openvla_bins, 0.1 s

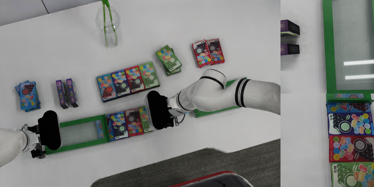R 58 69 1080, -29 25 92, -21 -96 19, 29. L -297 143 1055, 1 14 99, 20 97 -14, 60. Camera 1077, 0 -27 -96

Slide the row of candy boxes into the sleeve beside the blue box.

127 128 128 128 128 128 116 130 128 128 128 128 128 254
